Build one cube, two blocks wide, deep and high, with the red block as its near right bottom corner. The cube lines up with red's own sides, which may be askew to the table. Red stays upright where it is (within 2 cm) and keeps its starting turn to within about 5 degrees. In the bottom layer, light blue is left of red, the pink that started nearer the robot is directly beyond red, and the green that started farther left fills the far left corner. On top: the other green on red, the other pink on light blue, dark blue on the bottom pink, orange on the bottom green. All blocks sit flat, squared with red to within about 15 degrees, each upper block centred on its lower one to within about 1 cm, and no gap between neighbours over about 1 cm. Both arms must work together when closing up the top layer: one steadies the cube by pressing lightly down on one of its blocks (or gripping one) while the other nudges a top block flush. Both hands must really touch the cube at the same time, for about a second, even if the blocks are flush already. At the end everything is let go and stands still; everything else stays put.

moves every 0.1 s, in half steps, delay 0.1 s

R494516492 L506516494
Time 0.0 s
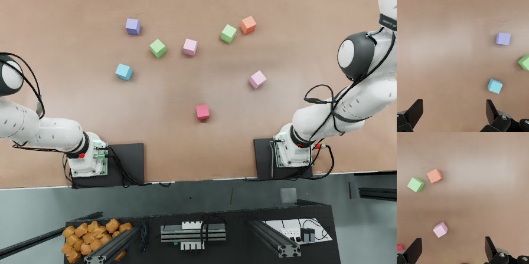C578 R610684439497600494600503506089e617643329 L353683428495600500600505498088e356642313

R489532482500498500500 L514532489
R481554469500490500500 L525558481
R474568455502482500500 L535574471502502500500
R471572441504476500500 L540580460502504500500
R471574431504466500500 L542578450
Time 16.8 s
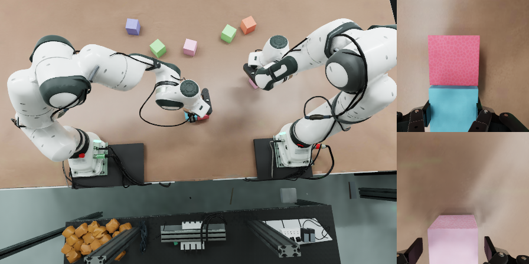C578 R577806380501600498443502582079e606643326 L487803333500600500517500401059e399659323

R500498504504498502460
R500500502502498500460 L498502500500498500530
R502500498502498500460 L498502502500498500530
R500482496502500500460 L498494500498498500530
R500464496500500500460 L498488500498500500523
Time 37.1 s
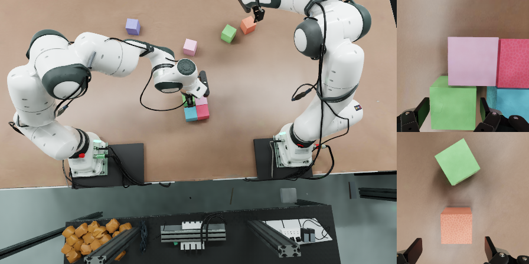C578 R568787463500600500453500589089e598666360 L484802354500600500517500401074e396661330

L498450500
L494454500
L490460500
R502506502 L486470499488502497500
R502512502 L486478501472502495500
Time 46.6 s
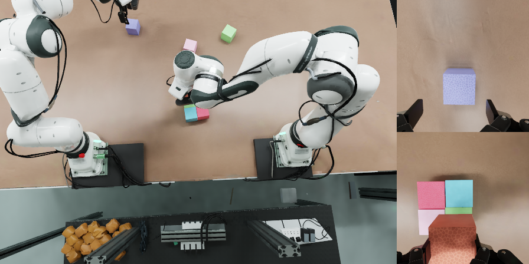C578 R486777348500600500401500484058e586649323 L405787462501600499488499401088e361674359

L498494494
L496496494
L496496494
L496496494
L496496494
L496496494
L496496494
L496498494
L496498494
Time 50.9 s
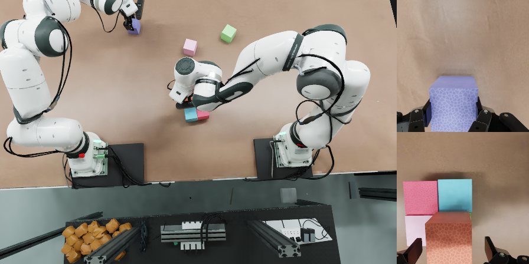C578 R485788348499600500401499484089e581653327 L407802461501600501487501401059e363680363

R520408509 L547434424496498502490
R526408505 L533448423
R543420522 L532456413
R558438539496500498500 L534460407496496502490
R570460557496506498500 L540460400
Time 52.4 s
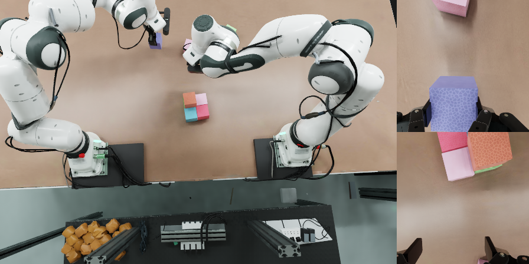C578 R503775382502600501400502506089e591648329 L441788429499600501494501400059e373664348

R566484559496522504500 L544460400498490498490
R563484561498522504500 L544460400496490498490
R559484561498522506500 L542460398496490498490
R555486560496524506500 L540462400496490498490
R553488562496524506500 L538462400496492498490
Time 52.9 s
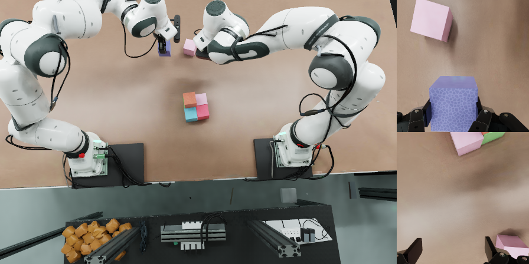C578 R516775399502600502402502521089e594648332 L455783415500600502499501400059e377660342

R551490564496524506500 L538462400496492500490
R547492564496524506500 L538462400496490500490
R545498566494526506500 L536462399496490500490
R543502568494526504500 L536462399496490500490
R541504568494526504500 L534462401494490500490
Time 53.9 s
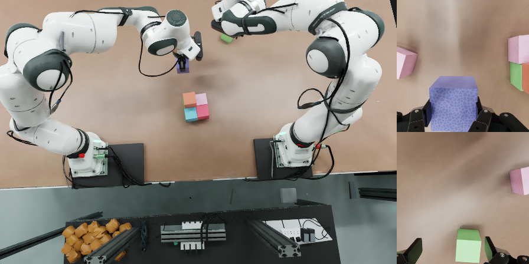C578 R537775429502600503412500548089e597652342 L479776387501600502508502400059e385656333

R541500570494514506500 L542462412494492502490
R534500557492508506500 L544466414494492502490
R526500545492504506500 L544468414494492500490
R518500537492500506500 L546474416494492500490
R509498520492498506500 L548480414494494502490
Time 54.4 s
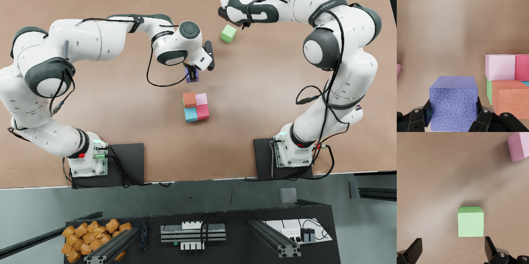C578 R545775443502600503416500555089e598656348 L490772373501600502512502401059e389656329

R502498506492498506500 L548486418494494502490
R496496496494498506500 L547490424494496502490
R494496490494496506500 L537496440494496502490
R495494488494496506500 L530498451494498502490
R495494488494496506500 L524500461494498502490
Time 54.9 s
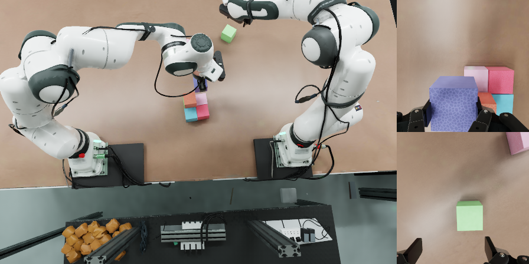C578 R546776446502600503417501555089e598657350 L499770361501600502515502401059e393656326

R496494490494498506500 L519500467
R498494492496498504500 L515498469
R500496494 L513498471
R500496496 L511496474
R498496496 L505496480
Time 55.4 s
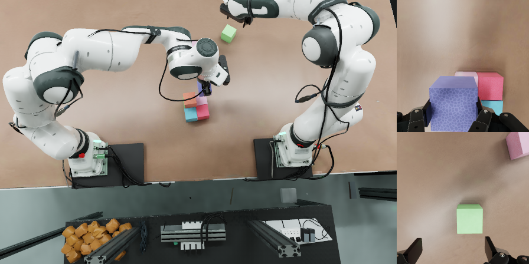C578 R546776445500600500416500554089e598657350 L504770356502600501516501401059e396658326

R498496496 L503496480
R500496496 L503498480
R502498498 L505498478
R502498498 L503498482
R502498498 L501496486
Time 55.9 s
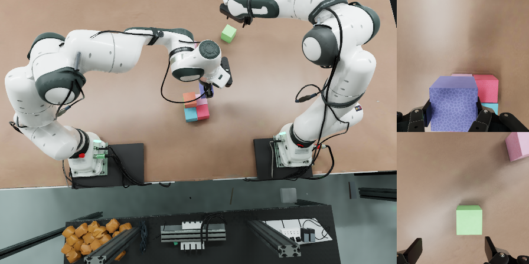C578 R545776445500600500416500554089e599657350 L506770354502600500516500401059e397659326

R502498498 L496496490
R502498498 L494496492
R502498498 L494496492
R502498498 L492498492
L494498494
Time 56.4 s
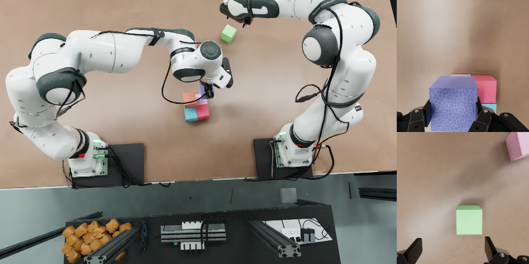C578 R545775445500600500416500554089e599657350 L507770353501600500516500401059e397659326

L496498496
L498498498
hold
hold
hold
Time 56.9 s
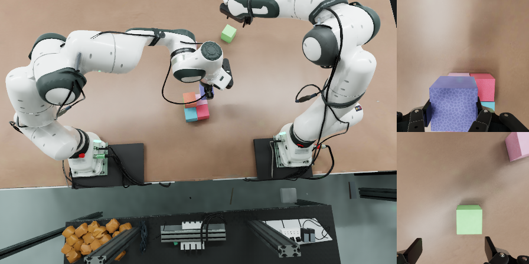C578 R545775445500600500416500554089e599657350 L507770352500600500516500401059e398659326

hold
L496518500
L494534498
L494558498
L496578498
L494580498500502498490
L490574498
L484556497
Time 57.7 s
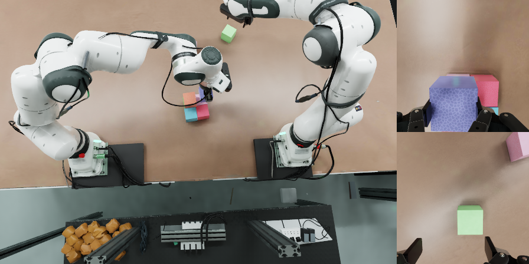C578 R546775444500600500416500554089e599657350 L506779351499600499515499401059e399662328

L480538497
L474524497
L470518499
L472516499
L474516501
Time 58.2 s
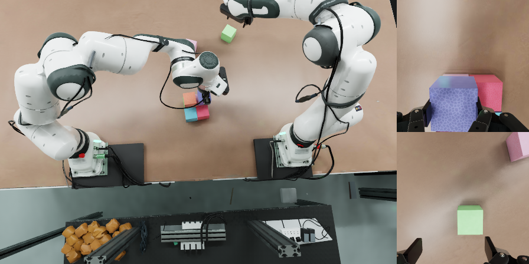C578 R546775444500600500416500554089e599657350 L504786350499600498515498401059e401664330

L478510503
L480504503
L484500503
L484498505
L484498505
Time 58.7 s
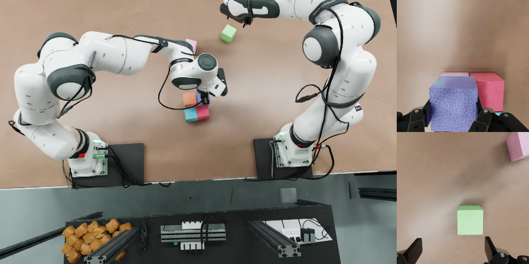C578 R546775444500600500416500554089e599657350 L503788350499600498515498401059e400664330

L484498505
L484496503
L484494501
L488492501504500500530
L492494500502500500530
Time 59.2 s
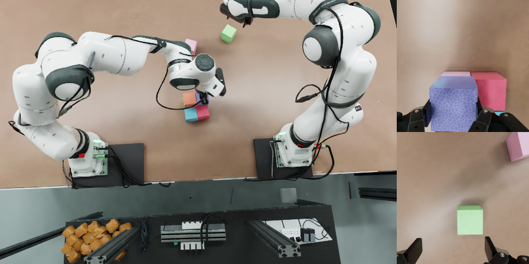C578 R546775444500600500416500554089e599657350 L501789351500600499515499401059e399663329

L500490500500500500530
L504486500500500500523
L506458498500500500510
L504432498
L497422518498498502500
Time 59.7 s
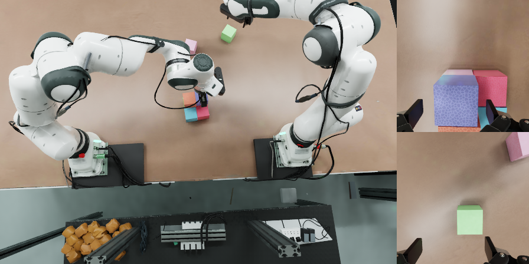C578 R546775444500600500416500554089e599657350 L501785351501600502515501401088e398660328

L492420536494496502500
L490446558492486502500
L493476572488478499500
L497500576488474499500
L499516576486464499500
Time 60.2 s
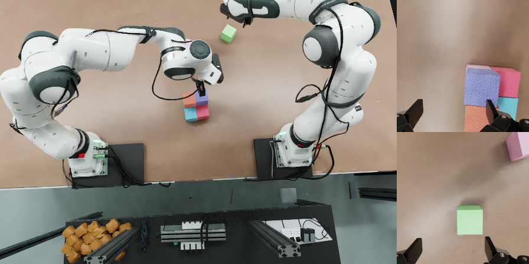C578 R546775444500600500416500554089e599657350 L497774363500600506522506403088e393656326

L505522574486456499500
L511526575486452497500
L515532575486450497500
L517534577484448497500
L517536579484448497500
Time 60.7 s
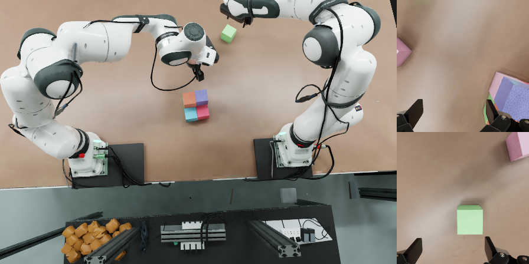C578 R546775444500600500416500554089e599657350 L492774378500600507546506411088e392658329

L519536581486448497500
L518538583486448497500
L519538581486448495500
L519538581486448495500
L516538583486448495500
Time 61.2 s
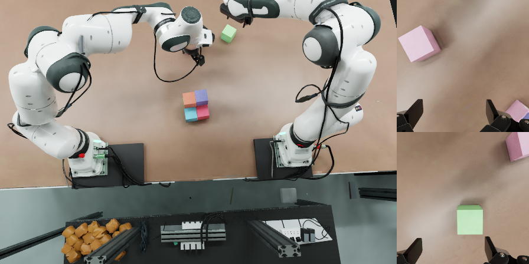C578 R546775444500600500416500554089e599657350 L488778397499600506575505434088e395664336

L516540583486448495500
L516540585486450495500
L518542583486454495500
L524538557488468497500
L524538549488478497500
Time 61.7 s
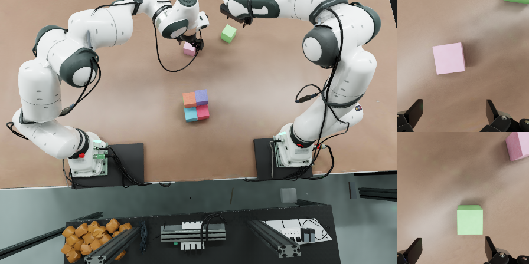C578 R546775444500600500416500554089e599657350 L484780414499600506592503460088e397670342

L526536541488484495500
L524534539488488495500
L522532537488490495500
L521532529488492495500
L523532523488492495500
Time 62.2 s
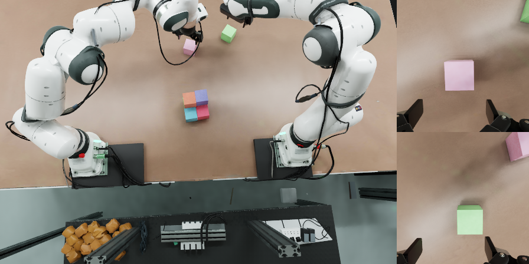C578 R546775444500600500416500554089e599657350 L484782424499600506595503469088e399676346

L523532517488494495500
L524530511488494497500
L524530509488496497500
L524530509488498495500
L522530511488498495500
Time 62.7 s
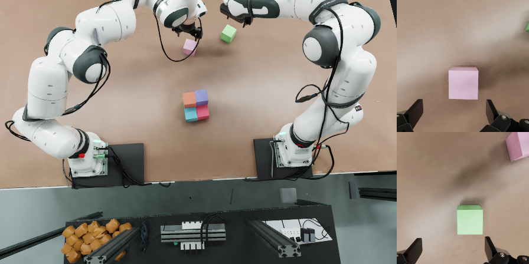C578 R546775444500600500416500554089e599657350 L483783428498600505596503472088e399680348

L522530507488500495500
L522530501488500495500
L522528495488500495500
L522528493488502495500
L522528491488502497500
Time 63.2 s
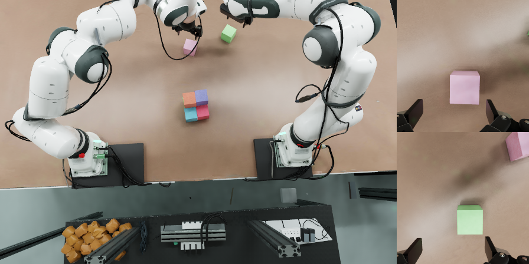C578 R546775444500600500416500554089e599657350 L483783430498600506596503473088e400682349

L522528493488502497500
L524524497490502496500
L524514505494504496500
L520500509
L514488511
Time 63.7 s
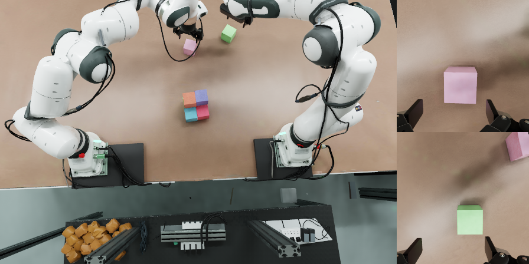C578 R546775444500600500416500554089e599657350 L484788428499600500596501473088e401685350

L508482506
L502486502
L498492500
L494498498
L494500496
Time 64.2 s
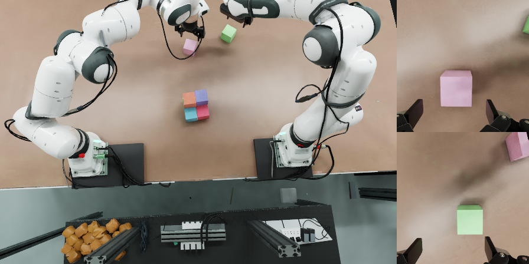C578 R546775444500600500416500554089e599657350 L487787430500600500596500472088e402687350

L494500496
L494500496
L494500496
L494500496
L494500496
L494500498
L496498498
L496496500
L496494500
L498494500
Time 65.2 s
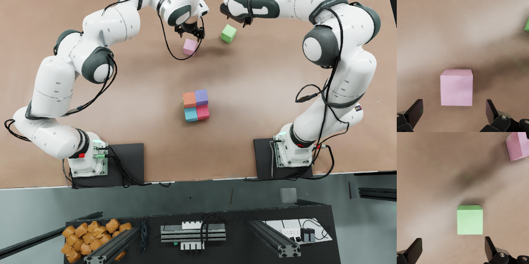C578 R546775444500600500416500554089e599657350 L486787429500600500596500472088e402687350

L498496502
hold
hold
L500504502
L502504502
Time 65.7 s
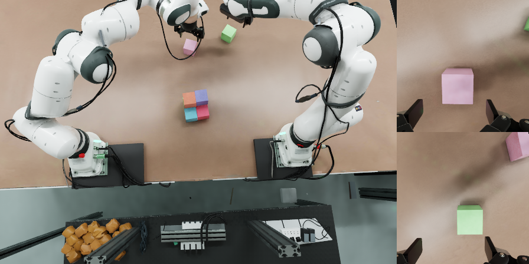C578 R546775444500600500416500554089e599657350 L486786429500600500596500472088e402686350

hold
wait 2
L502518502
L500536502
L500564504
L502588504
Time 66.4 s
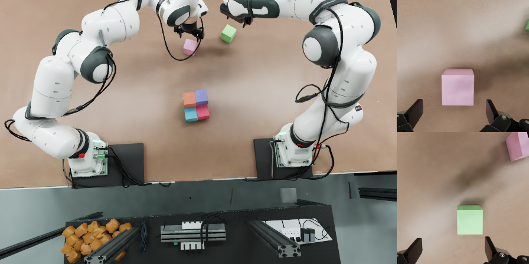C578 R546775444500600500416500554089e599657350 L485788429500600500596500472088e402687350

L506598506
L508592506
L510578506
L510550508
L512526511
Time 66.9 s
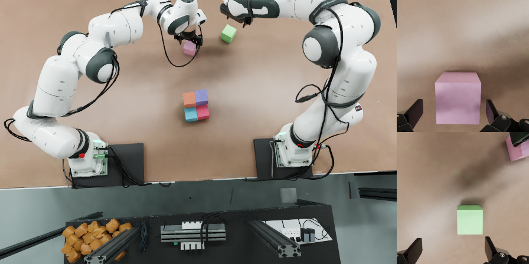C578 R546775444500600500416500554089e599657350 L484803428500600499596500472088e403692352

L512512511
L511506513
L511506513504500500460
L511506513504500500460
L510508510504500500460
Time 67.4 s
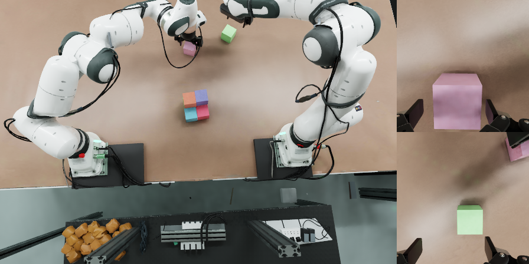C578 R546775444500600500416500554089e599657350 L485804428501600499596499472079e403693353

L508510508502500502460
L506504508502500502460
L502496506502500502460
R498506502 L498468492500500502460
R494510506 L495442478
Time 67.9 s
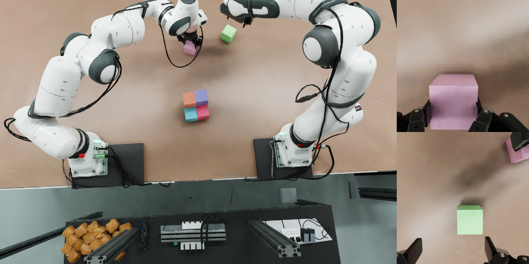C578 R546775445500600500416500554089e599657350 L486804429501600500596499472059e404694352

R485528513 L494426454500498504490
R479546521 L491416428500496504490
R477548523 L483426419498494504490
R473556531 L474434403496492504490
R470558535 L468442397496490504490
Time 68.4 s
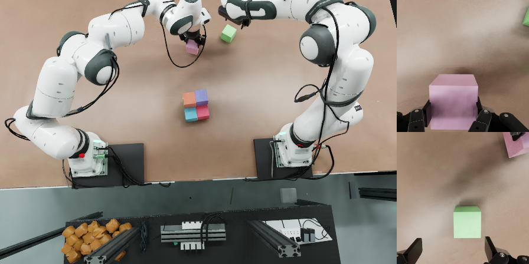C578 R544780446500600500416500554089e597659353 L490795424502600502596499472059e404687349

R477542529 L469446389498486504490
R483526523 L471446385498484502490
R489510516 L471444381498484502490
R493500512 L471444381498482502490
R496496510 L469444381498482500490
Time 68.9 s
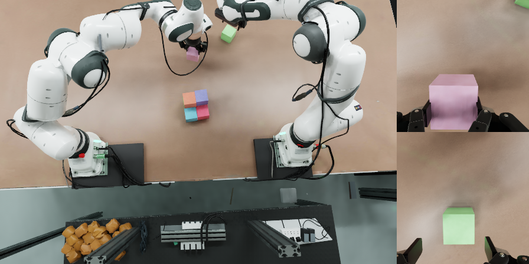C578 R541787449500600500416500554089e595664357 L491787409500600502598500479059e401675342

R498498508 L469444381496482500490
R498500506 L469446381496482500490
L467446382496480500490
L469448383496480498490
L469448383496480498490
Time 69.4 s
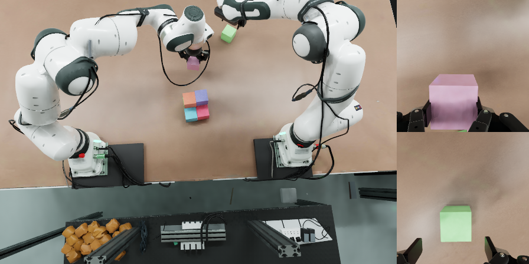C578 R540786450500600501416499554089e595665358 L491780394499600502599501487059e399665334

L467452382498480498490
L467456382498480500490
L467464380498480500490
L467470378498482500490
L467476380498482500490
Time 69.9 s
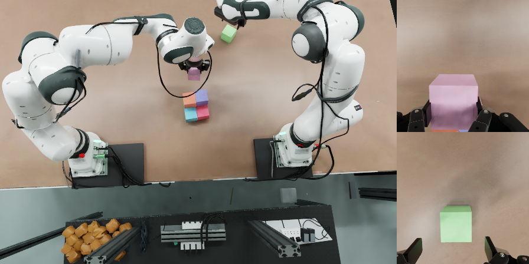C578 R540787450500600500416500554089e595665358 L492772375500600501600500497059e395657324

L465482380498480498490
L465486380498480498490
L463488384498480498490
L463488384498482500490
L463488384498482500490
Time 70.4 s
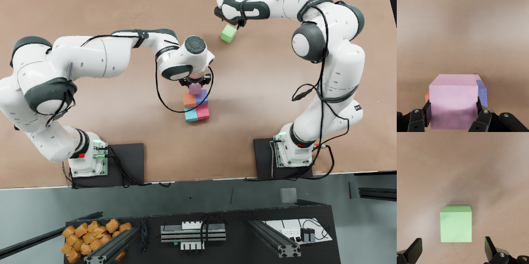C578 R540787450500600500416500554089e595665358 L493771356500600501600500506059e392652317

L463488388498484500490
L464490416498486500490
L463490426498490500490
L463492436498490498490
L465492438498492498490
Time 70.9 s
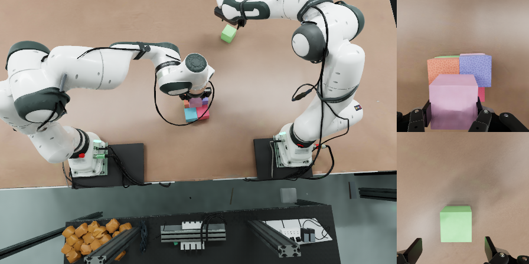C578 R540787450500600500416500554089e595665358 L493770340499600501599500512059e390649311

L463492440498492500490
L462492444500492500490
L464490452500492500490
L464490458500494500490
L463490466500494500490
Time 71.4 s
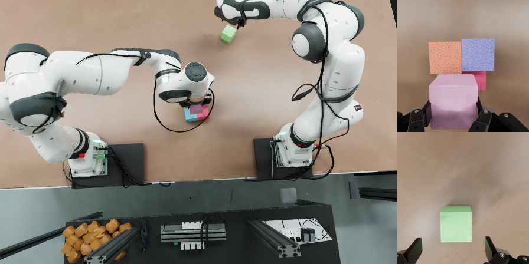C578 R540787450500600500416500554089e595665358 L493770332500600501599500513059e390648309

L463492468500494500490
L463492468498494500490
L463492466498494500490
L463492470500494500490
L463492476500494498490
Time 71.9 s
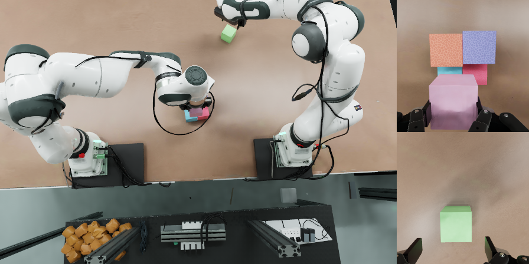C578 R540787450500600500416500554089e595665358 L493770329500600500599500513059e389648308

L463492480500494498490
L463492484
L463490484500494500490
L463490484500494500490
L465492486
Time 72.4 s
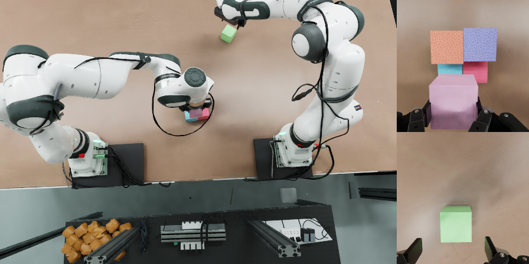C578 R540787450500600500416500554089e595665358 L493770328500600500599500514059e389648307

L468494491
L476500495
L486504497
L496506500
L504506502
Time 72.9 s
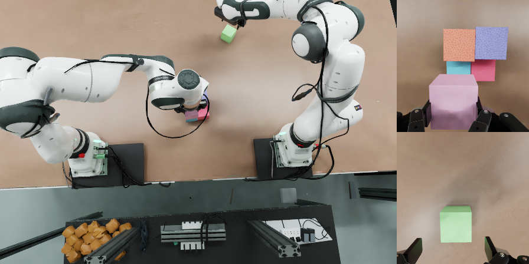C578 R540787450500600500416500554089e595665358 L488769326500600501599499516059e385645305

L508504502
L508502502
L508502500
L508504500
L508504500
L508504500
L508504500
L508504500
R502514498 L506522502
R502530498 L502538502
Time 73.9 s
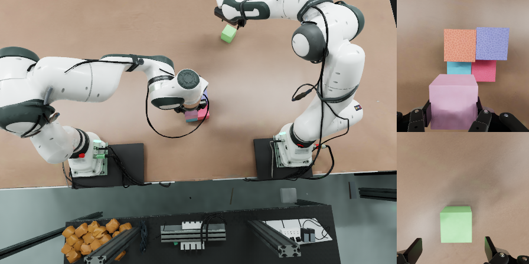C578 R540787450500600500416500554089e595665358 L488769326500600501599499516059e385645305

R500558500 L500562508
R498584506 L495578514
R495592512 L491578518
R493590518 L487568521
R493580520 L487554525506502502490
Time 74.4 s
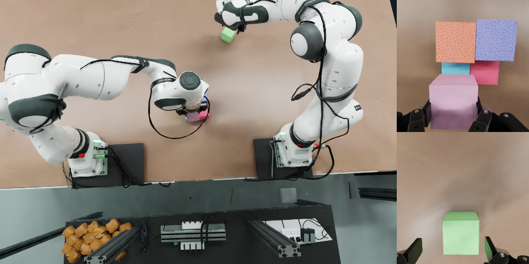C578 R541795447501600499416501554089e594667360 L489780326501600497599500517059e390649309

R493554522 L485538529508502502490
R493534524 L485526531508502502490
R493520526 L487520529508502502490
R495516526 L487518525508502500490
R495516526504502502460 L489514522508504500490
